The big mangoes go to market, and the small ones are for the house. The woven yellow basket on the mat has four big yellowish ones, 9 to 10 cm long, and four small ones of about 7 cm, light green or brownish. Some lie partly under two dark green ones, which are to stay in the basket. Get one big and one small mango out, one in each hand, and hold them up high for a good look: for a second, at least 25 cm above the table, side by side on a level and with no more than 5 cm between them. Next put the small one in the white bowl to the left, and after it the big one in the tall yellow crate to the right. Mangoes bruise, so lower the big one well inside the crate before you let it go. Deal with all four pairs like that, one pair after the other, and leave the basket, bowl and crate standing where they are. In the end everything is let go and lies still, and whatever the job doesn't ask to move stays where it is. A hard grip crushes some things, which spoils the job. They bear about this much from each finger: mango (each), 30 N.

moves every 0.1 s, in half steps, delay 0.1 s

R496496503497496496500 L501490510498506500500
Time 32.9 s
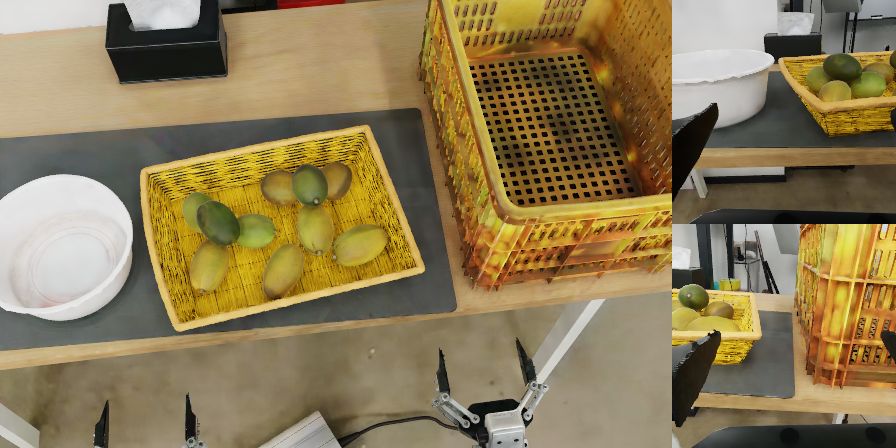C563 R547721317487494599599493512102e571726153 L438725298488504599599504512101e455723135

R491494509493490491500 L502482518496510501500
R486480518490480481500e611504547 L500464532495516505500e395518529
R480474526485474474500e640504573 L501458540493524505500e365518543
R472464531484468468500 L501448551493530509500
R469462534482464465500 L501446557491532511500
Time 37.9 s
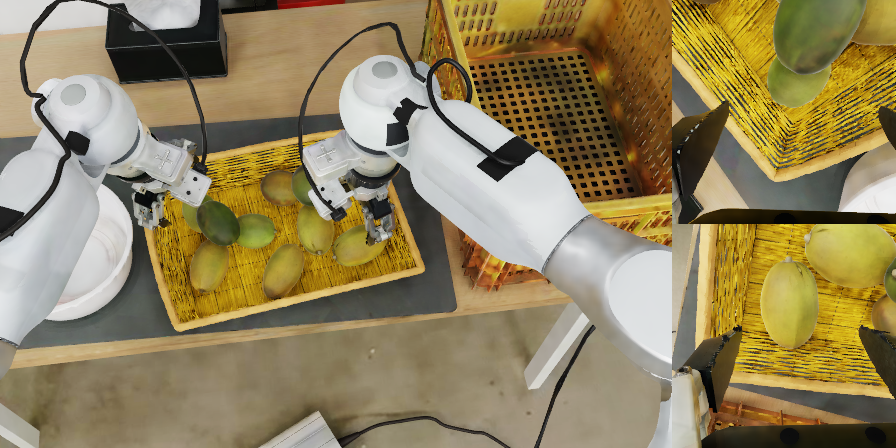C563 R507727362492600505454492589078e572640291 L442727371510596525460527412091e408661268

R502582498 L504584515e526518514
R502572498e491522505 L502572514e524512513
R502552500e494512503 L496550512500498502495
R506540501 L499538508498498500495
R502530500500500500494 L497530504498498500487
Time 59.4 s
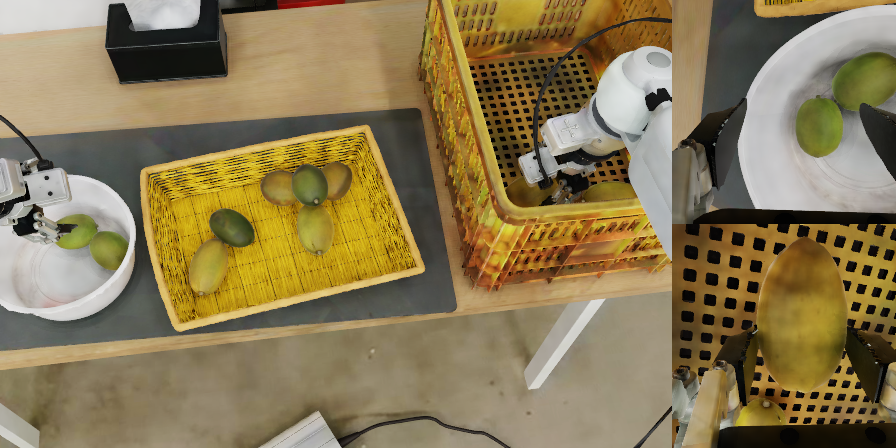C563 R577736380484598513468482593055e600647282 L407717365520586546524541412071e381650241

R497550490494500499500 L646504523500514502506
R501538494 L642510525499514504508
R501534492496500499500 L644512527502514502505
R503524492496500499520 L640520526502514502507e557526560
R503514494496500499520 L638526524500512502505e565532561
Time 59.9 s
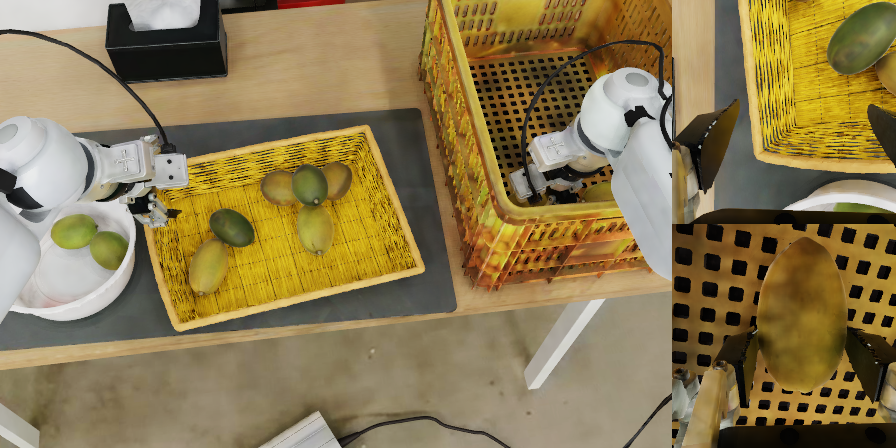C563 R576746380484598510468485593057e598652283 L445718372524586545512543410080e392651255

R501508494498500500515 L630532523498512502508
R501510494498500500505 L614530523500510502506
R503510492 L574524518502506502500
R503508492 L545522510
R501506494 L515514506
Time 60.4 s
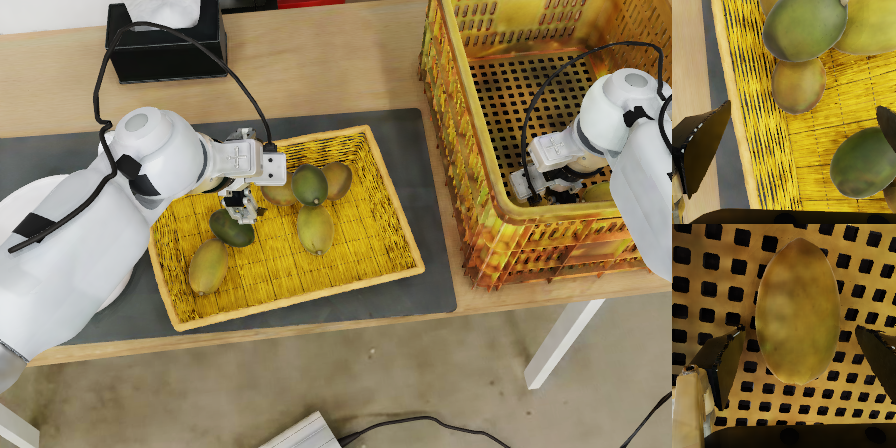C563 R576746379484598510468486594074e597653284 L473723377527586543503544410089e407655267

R501504496e496492501 L504508501
R500504498 L496506501
R504498503 L496506499
R499496504 L496506499
R498496502 L498506500
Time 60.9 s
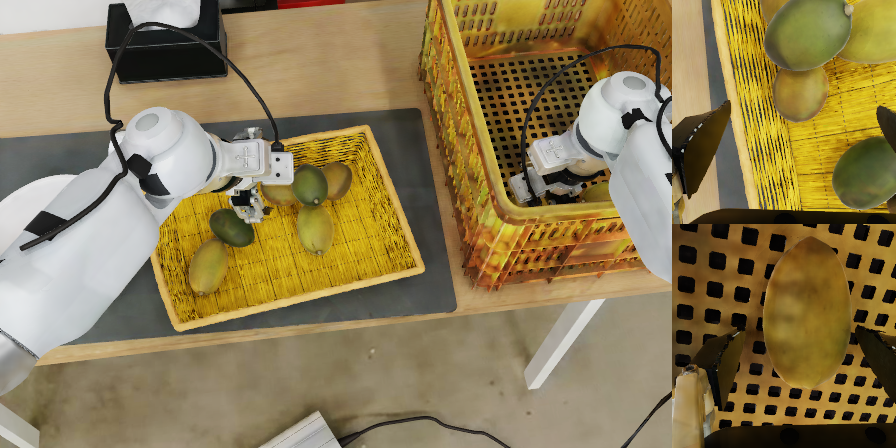C563 R576748379484598509468487594074e597652284 L475724378526586543503544410089e409656268

L498504500
hold
hold
hold
hold
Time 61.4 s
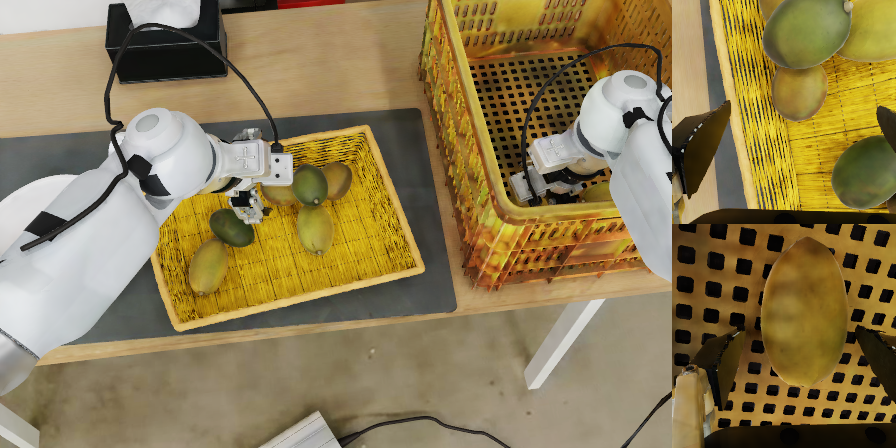C563 R576747379484598509468486594074e597651284 L474725378526587543503543410089e409656268

hold
R501482504502502500500 L501512504
R501464506504504501500 L503526510
R506424513507506505500 L503552523
R508396517509508507500 L504568531
R507372525511512508500 L502570529
R505364527511512508500 L499558526
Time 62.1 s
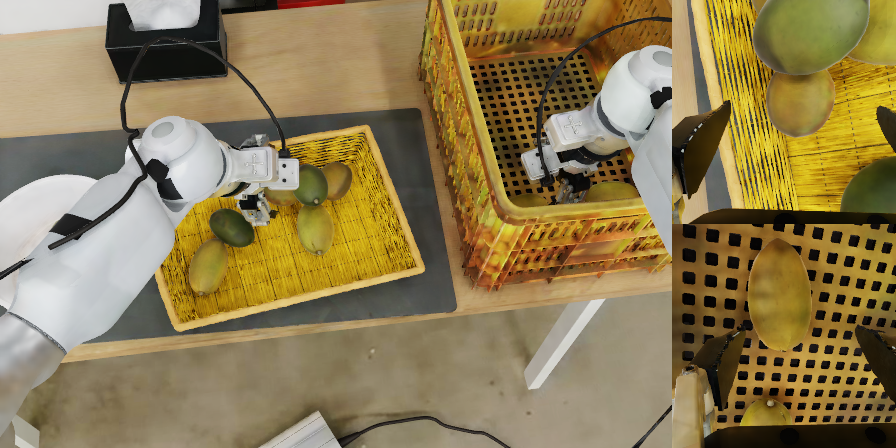C563 R577731382482597515473481594074e600645281 L476735382527587542502543410089e414661271

R505360527513512510500 L497540522
R511358528513514510500 L498532518
R505358525513516510500 L498522514500500500494
R493358523515518510500 L499516510500500500494
R464378511514520514500 L497510508500500500487
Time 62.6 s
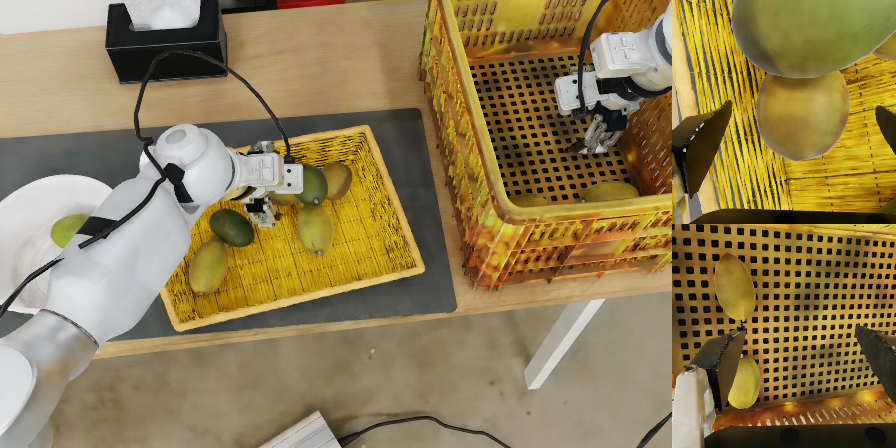C563 R578696388477593527487469594074e602633277 L477745387527587542502543410086e420666274

R439398500514522518500 L499508504500500500487
R414436483514522518500 L500504502500500500487
R397458472512524520500 L500502502500500500487
R386482461508520519500 L500500502500500500487
R386492461508518517500 L500500500500500500487
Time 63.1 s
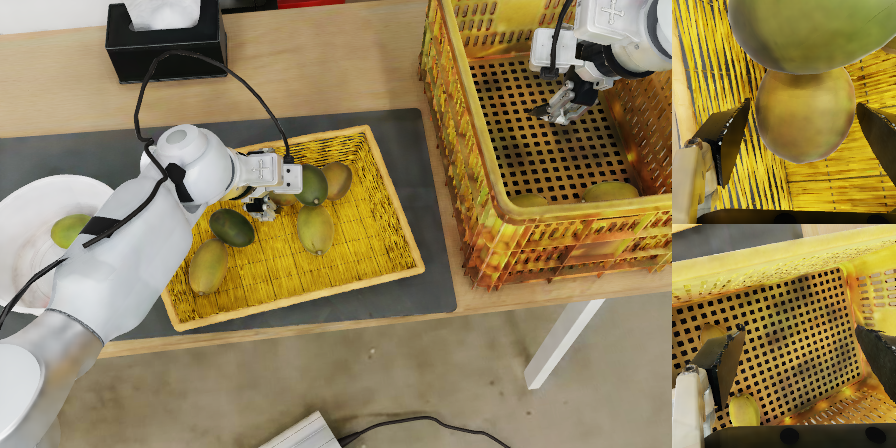C563 R560677386471585544516459590074e609627269 L476746388527587542502543410065e421667274

R394500462506518515500 L490490503500500500487
R400504463506518515500 L481480508500500500487
R418512467504516513505 L470470512500500500494
R437518472503514510505 L467460518504498501494
R456516480503516506500 L472446516510498501494e473490490
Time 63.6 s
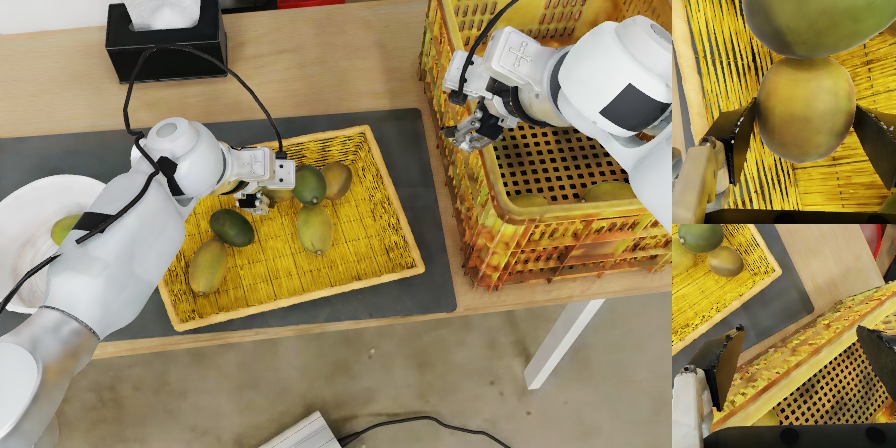C563 R535677379467577555539458582076e611623265 L473743388527587542502543410060e420665274

R454520480501516506500e468438484 L478434513514500500504e462488483
R450524479501518506500e465448491 L497402494518500498500
R446528479503520508500 L503376478522500501500
R443536476501520510500 L512360453516504500500
R437542474498520512500 L515366435506504501500
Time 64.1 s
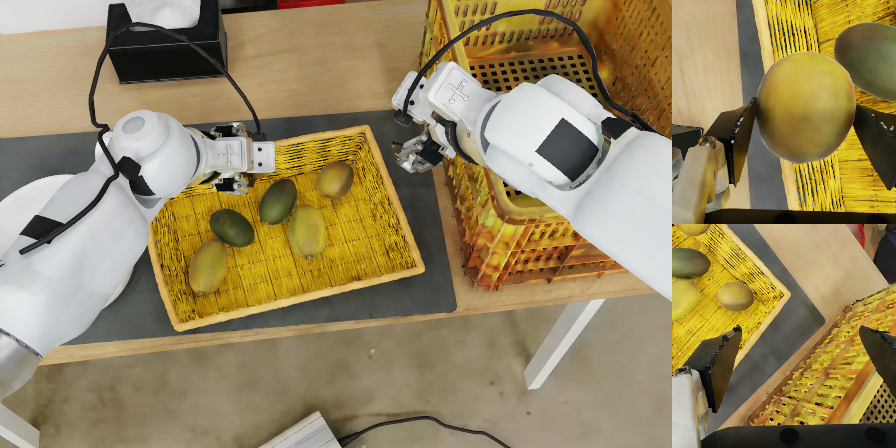C563 R522681375471572563557461572078e603611263 L467723387524581553503554416060e408659267

R433554475498524516500 L512372423498504500500
R431564475498528518500e451496532 L511374417492502497500e464452467
R429578471496530518505e437492536 L503376416490502497500e470454468
R437584474496532516505 L503378418490502497500
R439602476493536519505 L502386424492500497500
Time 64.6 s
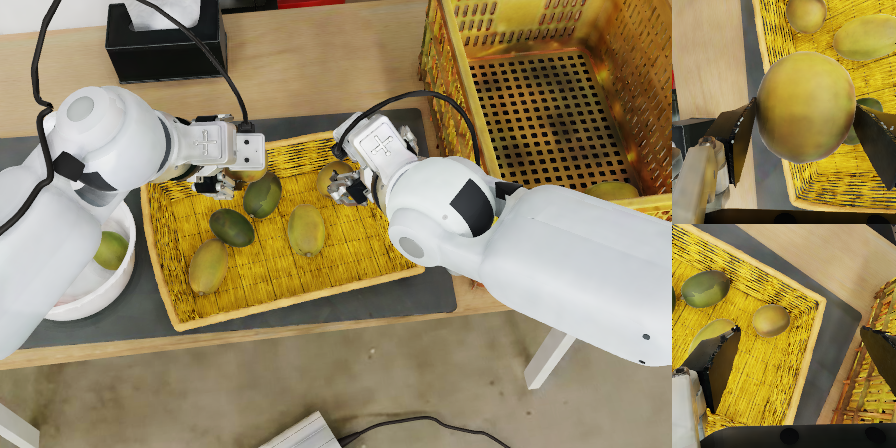C563 R505694370478568569580472553081e593612271 L468693366525584547502548413060e397646259

R437612476491540523500 L503396430492500499500
R443614476491538523500 L500426452
R448610481491536521500 L500448472498500498500
R465582487492526515500e464576544 L498476484e498464484
R475554493495516509500e484566530 L501486494e500462486
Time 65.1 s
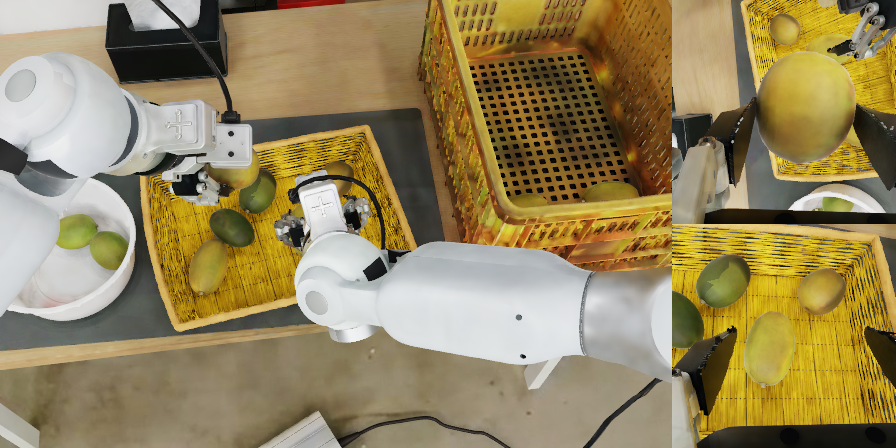C563 R492720365489569571597492523084e577624284 L469675353527587542502543410060e394636254

R488524500497508506500 L494492501
R492510499 L496494501
L500494502
L500492500
L500492500
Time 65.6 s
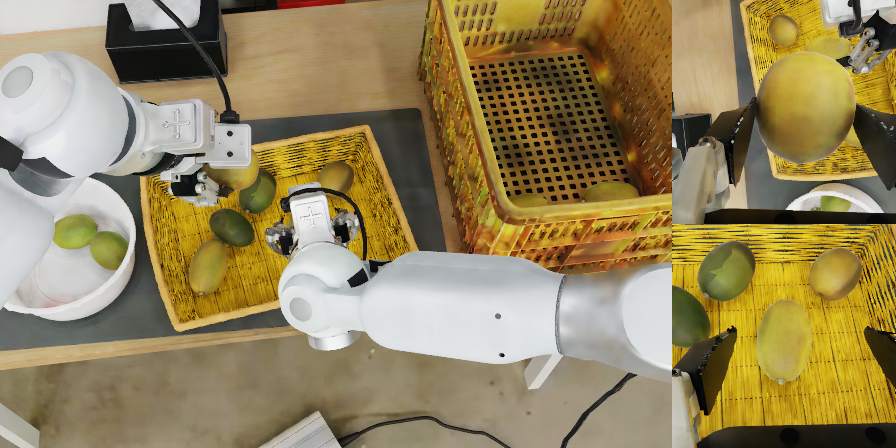C563 R490725365491570571598495518084e575631288 L468675352526587542502543410060e394632252

L500496500
hold
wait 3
R496514503500506502500
R493526507502510502500
R488554513500512502500
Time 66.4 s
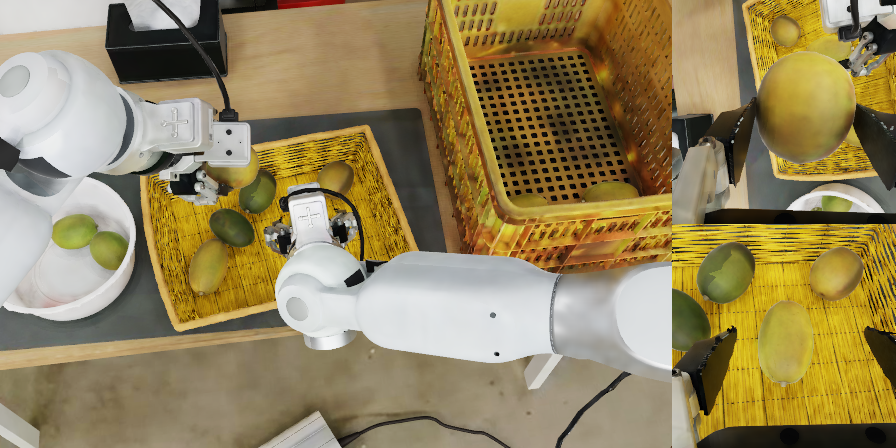C563 R489726365492570571599496516084e573633288 L468674353527587542503543410060e394632252

R487572519500516502500e462574525 Le505476493
R495574520500512500500e475578521 Le505470491
R496566514498506502500 L496498501
R500544514
R502532512
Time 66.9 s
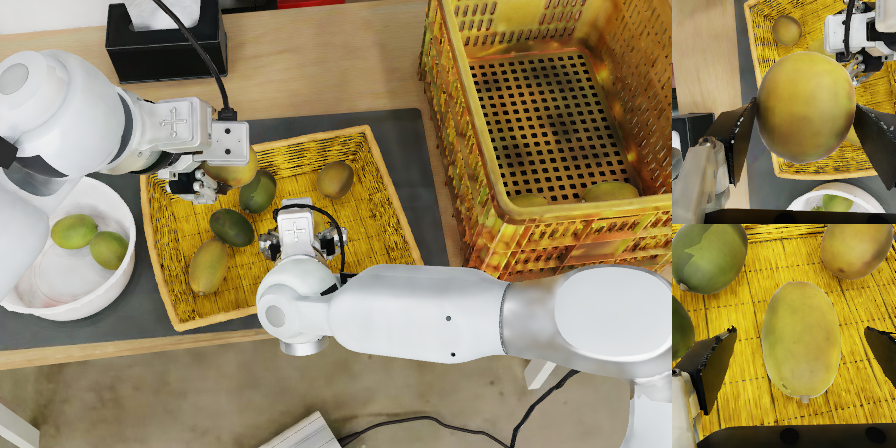C563 R487741369497570571600497508084e567646293 L468673353527586543503544410060e394629250

R503526508500500500494e501532504
R503520506500500500494e506534503 Le505472491
R504516503500502500487 Le507470491
R503508504500502500487 L496498501
R502504502500500500487
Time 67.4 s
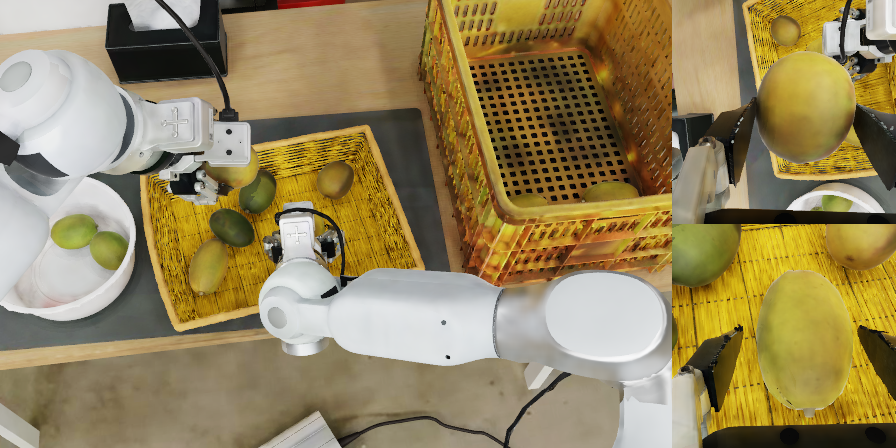C563 R487747371497570572600497507074e567652293 L468674353527587542502543410060e395626250

R500502502500500500487
R500502500500500500487
R502500500500500500487
R500484498504500501487
R500468500508498503494
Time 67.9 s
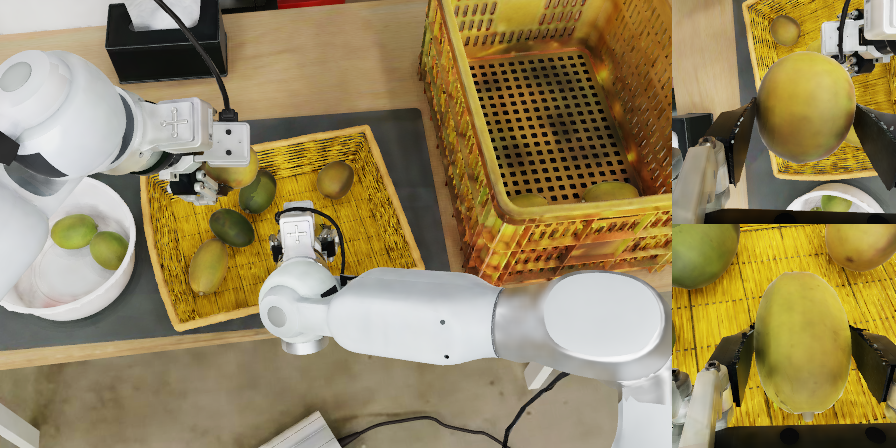C563 R487747371497570572600497507060e567652293 L468674353527587542503543410060e395625249

R500430502513496506494e539490493 L504500501
R504402503519494507494e552484489 L506500501e508480497
R501376492519490511504 L510500501e512476498
R504358486519486511500 L508498503
R508344485515484512500 L514500504
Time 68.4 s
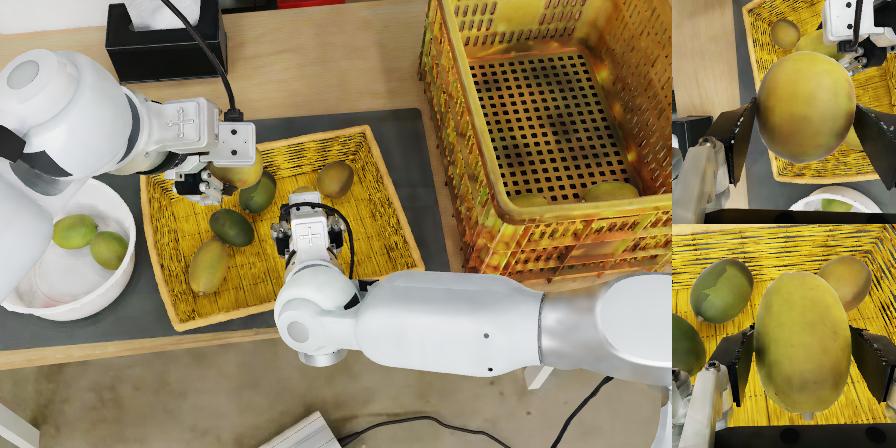C563 R489727370490560579599500513060e578648290 L470674353527587542502543410060e396622249

R511348477508482513500e594470458 L514500504
R518348472502482512500e601482451 L516500504
R521352466498480514500 L516500504
R518356470496480514500 L514502502e514482502
R521366475496484512500 L512502502e514480500
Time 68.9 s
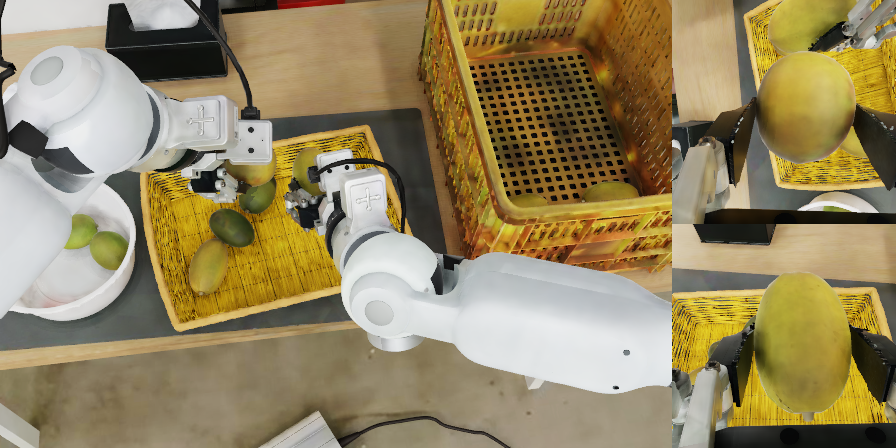C563 R493693363470557577595510529060e600639279 L474674353527587542502543410060e399621250

R514400484499490508500e540492469 L504500503
R509432491501494506500e525502481 L506498503
R503470494
R504486501
R500490500
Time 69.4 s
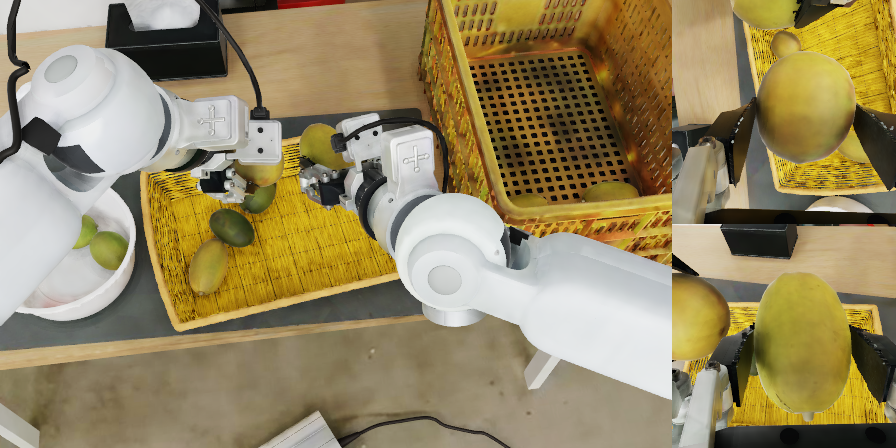C563 R496676359462557573592515536060e609636273 L476674353527587542502543410060e400619251

R500490500
R500490502
R500494502
hold
hold
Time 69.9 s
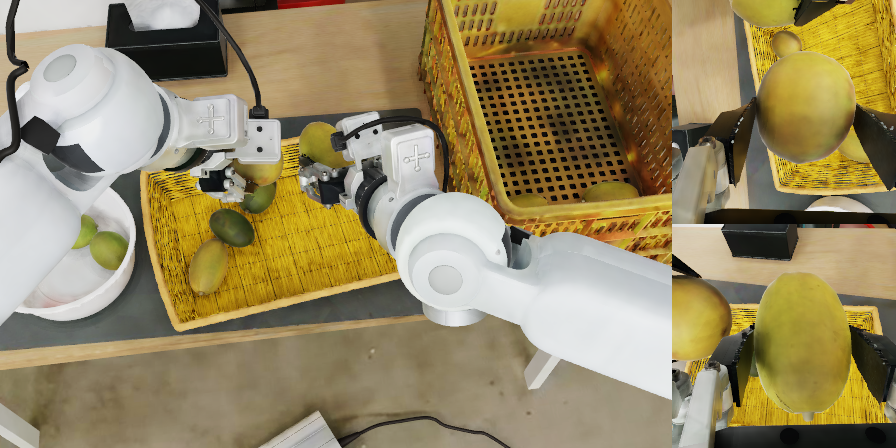C563 R496675359462557573592515536060e609636272 L476674353527587542503543410060e400619250

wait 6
R519498507501498496500 L484508498500496500500
R536498515501498492500 L468514498500494500500
R559498528499500490500 L432526493500486500500
R569500529500498488500 L406536492502480500500
R578496534500498486500 L384548489502476500500
R574498534500498486500 L381554486500476500500e445522444
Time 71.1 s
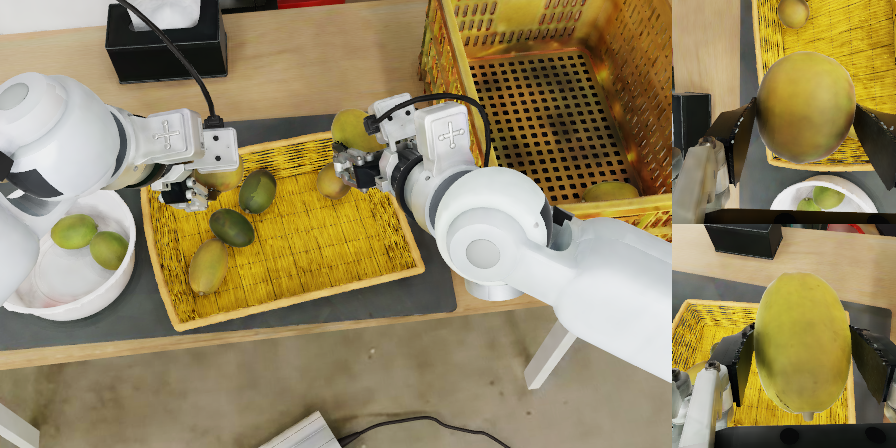C563 R508674364465559572592507539060e614636268 L460679353522586547514545412060e392622244

R574498534500498486500 L377554486500476500500e449522443
R576500532500498486500e516478474 L375548486502474500500
R576498534500498486500e511446465 L375546488502474500500
R580498535500498484500 L377552486502474498500
R582496535500500484500 L377556486502474498500
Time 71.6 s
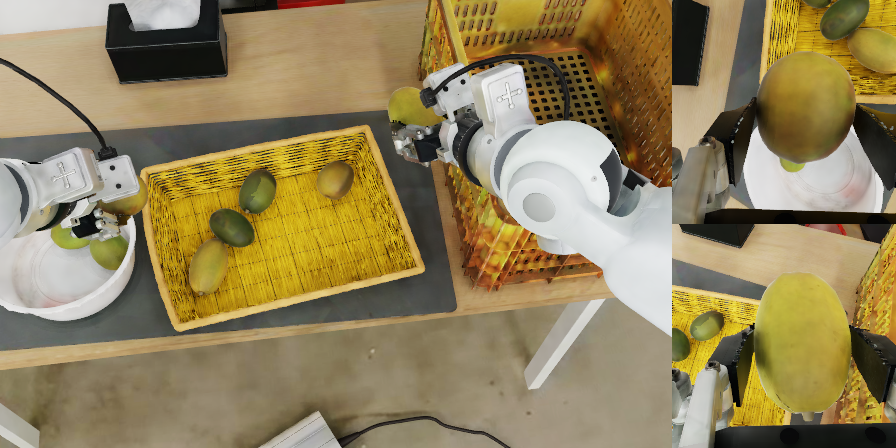C563 R525673372469563571590496543060e617630262 L428691351510585552535546418060e380630231

R582498533500500484500 L377558486500474500500
R582498535500500484500 L384566489498474500500
R584498535500500484500 L386574493496472499500
R582498533500500484500 L396592494490472499500
R582498533500500486500 L407604498488472498500
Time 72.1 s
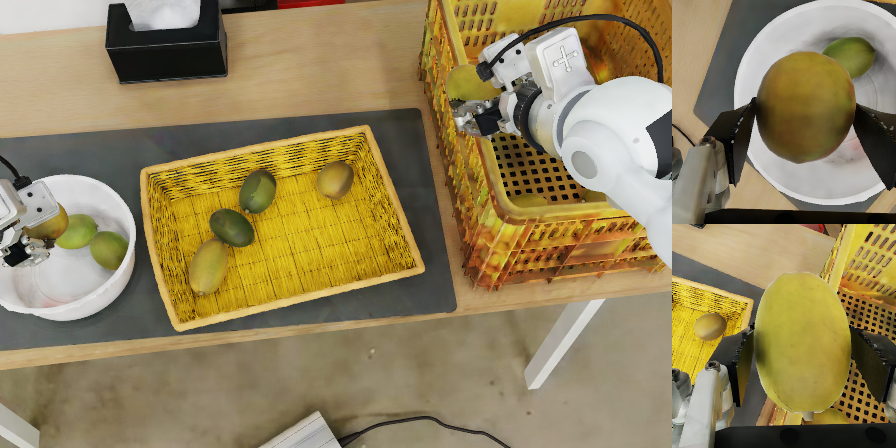C563 R544672381476566571588484545060e615616255 L398707349498585553554545429060e374638223

R582498535500498486500 L425618502484474498500
R582498535500500484500 L441626504482476498500e519518555
R580498533500500484500e480474497 L459612505482480498500e524512560
R578496532500498486500 L469596504484484500500
R584498535500500486500 L483566508488490498500
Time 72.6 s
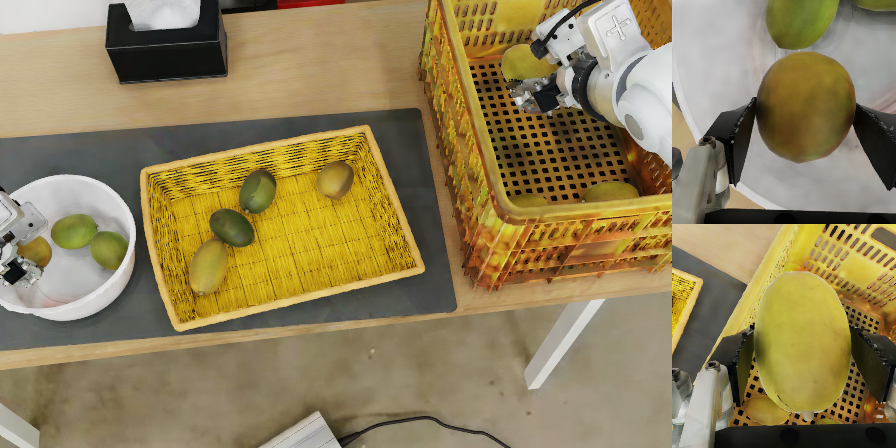C563 R563671389482569570583473548060e611610253 L384735350490591539569535436060e377643233

R582502535500500486500 L490548503490492499500
R576518532498498484500e468480516 L492532503494494499500
R576528532496498483500e461480521 L496530501494496499500e519490525
R577540528494500483500 L498518500498498500515e516480518
R571550527492500485500 L494504501500500502515
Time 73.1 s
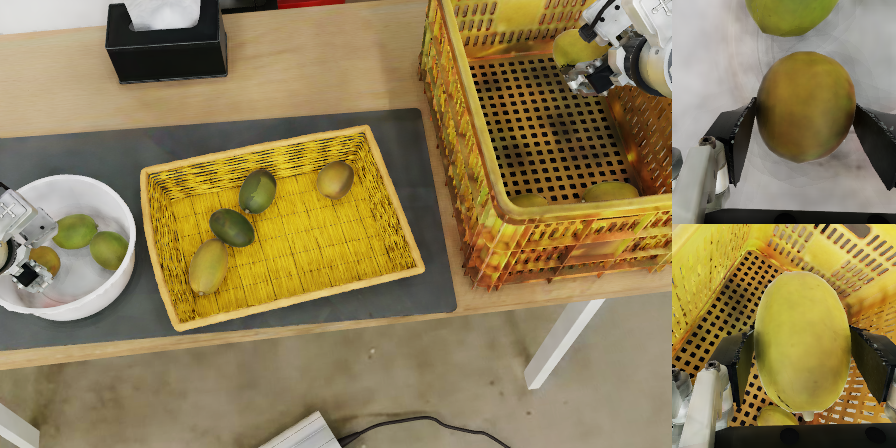C563 R581673397489571569578463551060e605607257 L382746351490594532573529438061e382645241

R554570519488498486500 L496498499500500500511
R544578518488500486500e460512545
R531606512483500488500e457524553 L503484496502500498500e503474494
R524632505478500487500 L503466494506500497500e498462484
R516652500476500487500 L503428492512500498500
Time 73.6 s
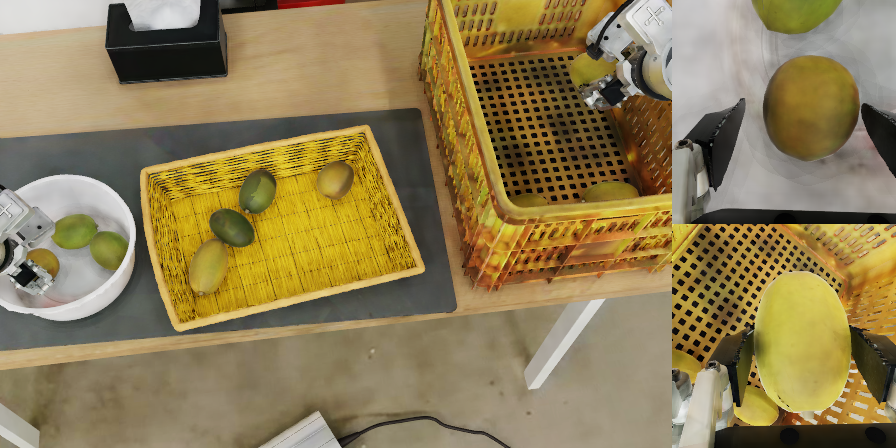C563 R591692401495579561572461557060e597612268 L382743351490594534574530439073e382641240

R510654499476500487500 L510404487517498494500
R506652497475498489500 L535396495524498489500
R508648497475500489500 L562400504526500485500
R510624499481500489500 L595434516524500483500e487492464
R508600499485500492500 L617462529525498481500e497498492
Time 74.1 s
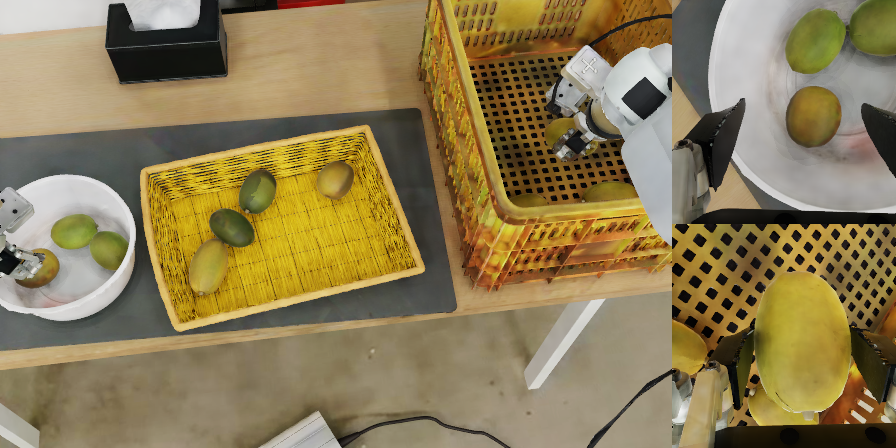C563 R591728401502591542568467566060e586629283 L389720352496586551578534448073e376636227

R510568501489500494500 L631494531520500483500
R508550501493500495500 L634510536518500482500
R508534503495502495500 L638520536517502480500
R504532501495500495500 L636520538519502480500
R504522501499500496520 L632518538518500482507
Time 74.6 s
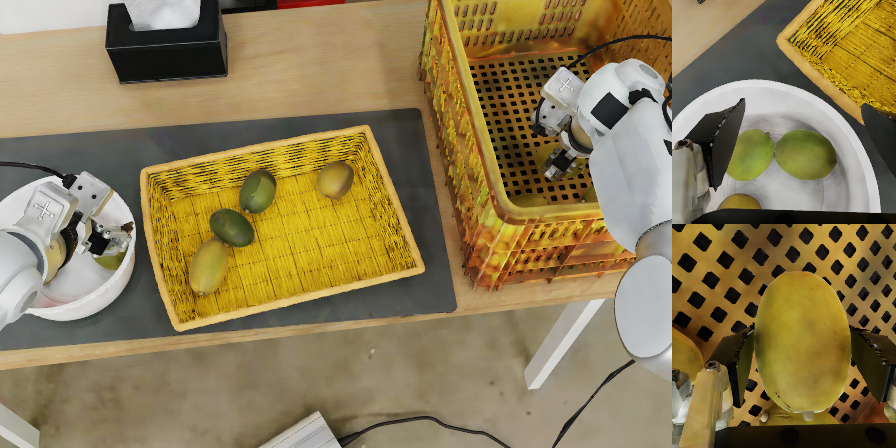C563 R592743401505594535567471569060e580643289 L421717363509573568585530456073e378639232

R506512499500500498520 L634520536514500482507e530524560
R503506496498500500515 L636518536513498479507e538528565
R501506496498502500505 L632518538511498479500
R502508498 L632518538507498479505
R501510494 L626516541505496478500
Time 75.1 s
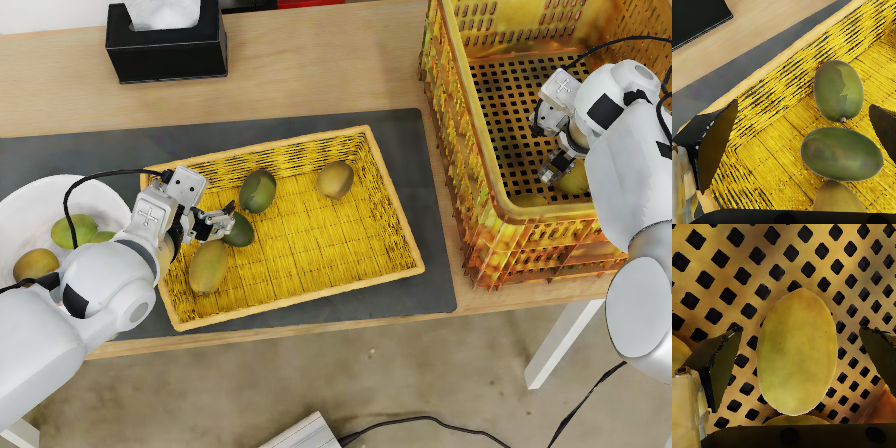C563 R593744401506594535566470569079e579645290 L456720373519561577590520462081e387647248

R501508494 L626514543501496478505e558560566
R500504498e488498502 L626516543495496477500e562568563
Re486496502 L614516539493496477500
R506498501 L598512537492496481500
L563510528494496487500
